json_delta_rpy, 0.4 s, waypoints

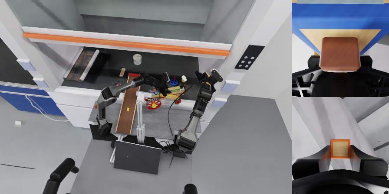R 261 -349 389, 93 -17 -34, 34 78 53, 31. L 266 -145 195, 22 -72 -66, 93 36 -8, 31. Camera -461 -101 1108, 57 10 -82, 17 -98 1

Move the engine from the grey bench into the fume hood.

{"right": {"grip": 0.18}, "left": {"position": {"x": 63.0, "y": 17.2, "z": 41.2}, "rotation": {"roll": -3.2, "pitch": -4.4, "yaw": 11.3}, "grip": 0.18}}
